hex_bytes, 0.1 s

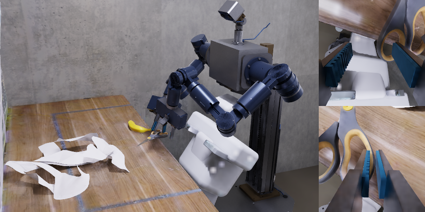R -25 741 1703, -39 77 -50, -78 0 62, 7. L 40 734 1635, -11 96 27, -65 -28 71, 47. Camera 825, 0 34 94, 100 0 0

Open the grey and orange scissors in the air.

800800800800800800FFF8008008007FF80E7F77FE
